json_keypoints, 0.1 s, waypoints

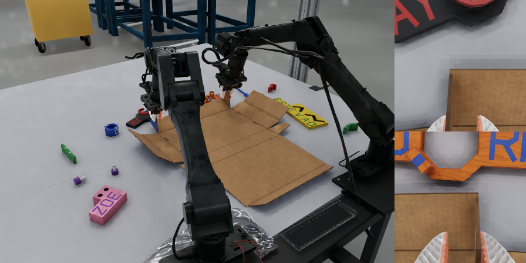R 555 -182 55, 33 3 -94, 1 -100 -3, 22. L 545 113 56, 33 -2 -95, 3 -100 3, 20. Camera -404 589 625, 71 -48 -51, -56 -83 0
{"right": {"points": [515.8, -186.3, 168.2, 554.7, -161.7, 55.5, 555.2, -203.2, 54.3]}, "left": {"points": [506.1, 115.4, 169.0, 545.7, 93.3, 56.1, 544.7, 133.1, 55.0]}}

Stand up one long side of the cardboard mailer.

{"right": {"points": [513.8, -184.7, 167.3, 552.5, -167.4, 53.9, 553.3, -199.7, 53.9]}, "left": {"points": [505.3, 123.2, 168.3, 544.6, 108.8, 54.8, 543.6, 139.5, 54.6]}}
